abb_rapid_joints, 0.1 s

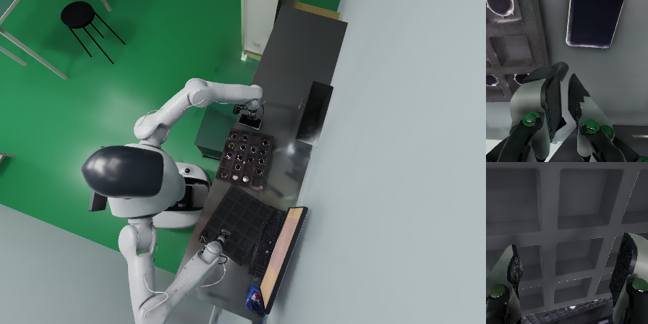R joints -137 25 110 -118 -118 -33 -13, 335 -279 96, 17 23 -96, 38 88 28, 77. L joints -31 -54 77 -54 133 25 55, 492 489 177, 0 0 -100, 22 97 0, 0. Camera 447 -107 1373, -1 23 -97, 100 3 0
T_ROB_R: MoveAbsJ [-136.6,24.8,110.2,-117.9,-118.3,-32.7,-13.2], vmax, fine, tool0;
T_ROB_R: g_MoveTo 77.1;
T_ROB_L: MoveAbsJ [-30.5,-53.7,77.5,-53.6,132.9,24.6,54.8], vmax, fine, tool0;
T_ROB_L: g_MoveTo 0.0;

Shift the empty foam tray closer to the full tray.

T_ROB_R: MoveAbsJ [-144.1,34.3,119.3,-116.6,-104.7,-40.2,-5.6], vmax, fine, tool0;
T_ROB_R: g_MoveTo 62.6;
